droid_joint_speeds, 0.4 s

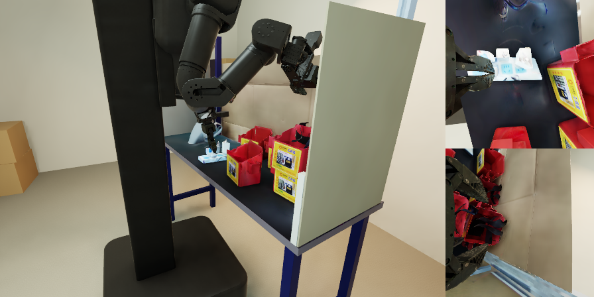R joints 18 -9 -26 -154 16 71 58, 381 -319 385, 78 25 -57, 31 -95 0, 95. L joints 31 23 -11 -122 56 64 41, 157 169 52, 18 -8 -98, -7 -99 7, 0. Camera -312 -961 489, 40 86 -32, 91 -42 0

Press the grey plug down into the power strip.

[0.00, 0.00, 0.00, 0.00, 0.00, 0.00, 0.00, 0.00, -0.02, -0.02, 0.02, -0.01, 0.03, 0.04, 0.03, 1.00]
